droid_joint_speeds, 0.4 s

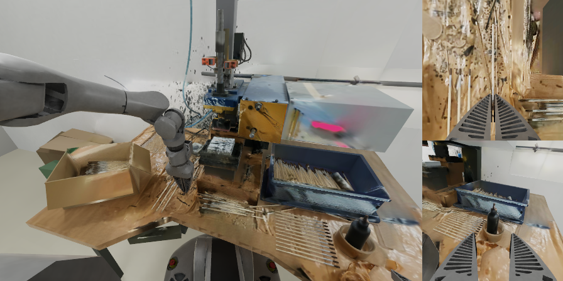R joints -173 13 44 -144 25 5 37, -66 -410 136, 87 2 -49, 8 -99 10, 73. L joints -12 39 119 -88 -147 46 44, 267 159 26, 10 -3 -99, -24 -97 0, 4. Base. Camera -236 27 588, 85 3 -53, 3 -100 -1

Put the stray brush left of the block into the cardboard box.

[0.00, 0.00, 0.00, 0.00, 0.00, 0.00, 0.00, 0.38, -0.29, 0.24, -0.02, -0.07, 0.05, 0.45, -0.08, 1.00, 0.000, 0.000, 0.000]
